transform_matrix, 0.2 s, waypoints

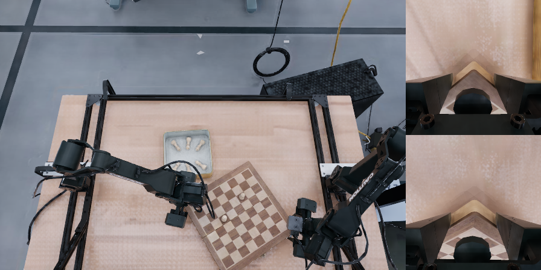R -156 -280 47, 8 34 -94, -98 20 -1, 60. L -72 76 43, -5 -20 -98, 97 -23 0, 59. Camera -246 17 1069, 39 0 -92, 0 -100 0
right matrix: -0.186 -0.980 0.076 -0.156 -0.920 0.201 0.337 -0.280 -0.346 -0.007 -0.938 0.047; gripper: 0.060
left matrix: 0.225 0.973 -0.050 -0.072 0.951 -0.231 -0.203 0.076 -0.210 -0.002 -0.978 0.043; gripper: 0.059

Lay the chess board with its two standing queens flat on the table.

right matrix: -0.191 -0.979 0.077 -0.155 -0.914 0.206 0.350 -0.278 -0.358 -0.004 -0.934 0.031; gripper: 0.056
left matrix: 0.222 0.973 -0.057 -0.074 0.948 -0.230 -0.221 0.071 -0.228 -0.004 -0.974 0.028; gripper: 0.056
